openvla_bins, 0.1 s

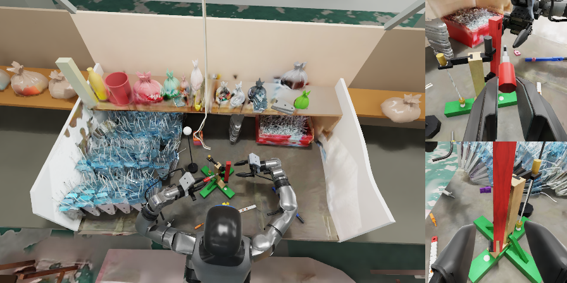R 111 130 1020, -97 16 20, -2 -84 55, 46. L -36 168 931, 82 -27 50, 52 71 -48, 16. Camera 1120, 1 -56 -83

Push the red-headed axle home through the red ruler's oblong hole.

124 128 129 128 128 128 144 128 128 128 128 128 128 0
